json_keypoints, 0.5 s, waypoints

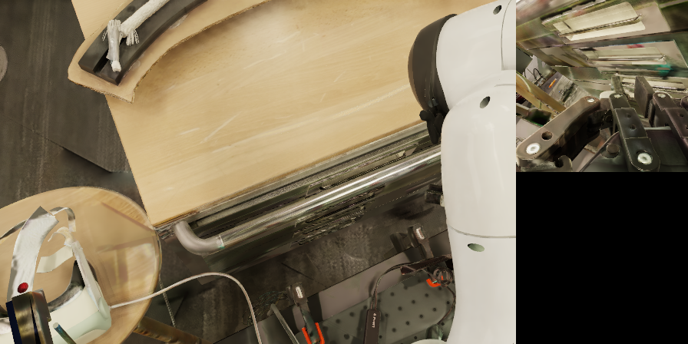R 265 -150 -114, 60 72 -35, 41 -65 -64, 18. Camera 149 226 798, 28 -12 -95, -39 -92 0
{"arm": {"points": [193.1, -236.6, -72.0, 257.3, -137.8, -101.7, 273.0, -162.6, -125.8]}}

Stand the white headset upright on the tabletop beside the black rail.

{"arm": {"points": [208.1, -129.3, 20.8, 230.4, -10.8, 6.3, 263.5, -24.5, -5.6]}}
